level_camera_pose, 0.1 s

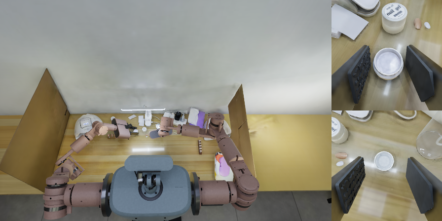R -29 1321 687, -13 87 47, 96 0 26, 48. L -196 1357 716, 67 70 26, 36 1 -93, 40. Camera 1380, 2 83 55, 100 -2 0
R493830422487587547596500526048 L451839429567570526536501407040

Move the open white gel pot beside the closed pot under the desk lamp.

R492835424487587548596500526048 L451839429567570526536501407045
